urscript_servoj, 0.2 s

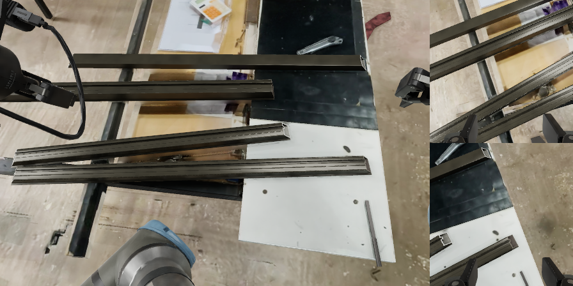R joints -65 -57 -121 -74 79 41, 387 -280 374, 37 -8 -93, -31 -95 -5, 70. L joints -38 -54 -119 -83 72 67, 353 347 393, 40 -3 -91, -28 -96 -9, 69. Camera 78 7 806, 44 10 -89, 12 -99 -6
servoj([-1.1370, -1.0018, -2.1072, -1.2944, 1.3703, 0.7227]) # right
rq_move(53) # right
servoj([-0.6591, -0.9343, -2.0814, -1.4555, 1.2537, 1.1625]) # left
rq_move(53) # left

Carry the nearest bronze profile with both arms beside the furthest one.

servoj([-1.0887, -1.0878, -2.1820, -1.2179, 1.3761, 0.9975]) # right
rq_move(51) # right
servoj([-0.6167, -0.9872, -2.1873, -1.3822, 1.2864, 1.4471]) # left
rq_move(52) # left
